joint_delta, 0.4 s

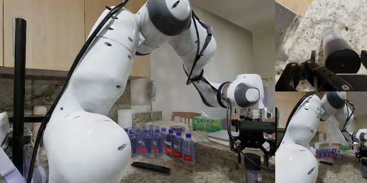R joints -1 21 -11 -110 6 131 -43, 610 -118 142, 0 -1 -100, -48 88 0, 80. Camera -79 -286 417, 62 79 3, 79 -62 -3

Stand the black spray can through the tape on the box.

R499494501493501504496500
